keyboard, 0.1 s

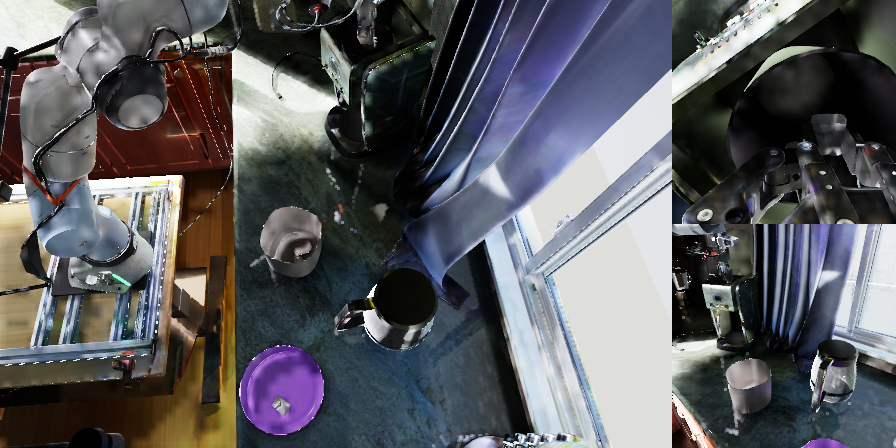R 80 702 828, 15 98 11, 14 -13 98, 25. Camera 1023, 0 89 45, 100 0 0

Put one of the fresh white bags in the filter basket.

> f4 x25
